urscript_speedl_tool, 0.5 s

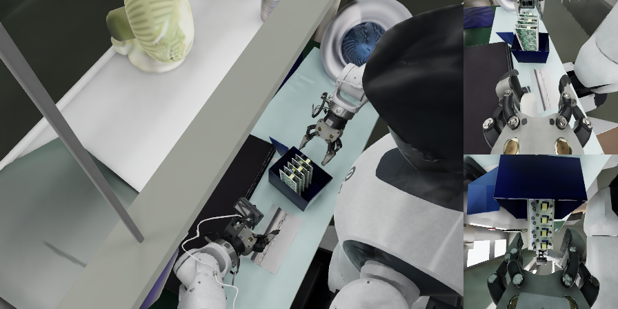R 240 1035 556, -42 74 -52, 77 -1 -64, 79. L 86 1011 345, 66 38 65, 71 -6 -70, 75. Camera 1187, 0 88 48, 100 0 0

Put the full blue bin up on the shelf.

speedl(in_tool([0.156, -0.031, -0.161, 0.00, 0.00, 0.00]), a=5) # right
rq_move(85) # right
speedl(in_tool([0.045, -0.184, 0.171, 0.02, -0.01, -0.01]), a=5) # left
rq_move(201) # left
